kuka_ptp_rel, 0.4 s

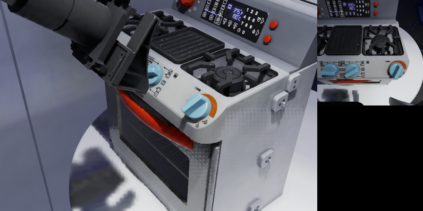R joints -7 105 139 -73 -1 0, 415 -45 396, 78 -6 -63, -10 -99 -2, 74. Camera 147 -413 670, 54 60 -58, 74 -67 0

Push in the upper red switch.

PTP_REL {A1 0.14, A2 -0.13, A3 -0.32, A4 -0.01, A5 0.19, A6 0.06}
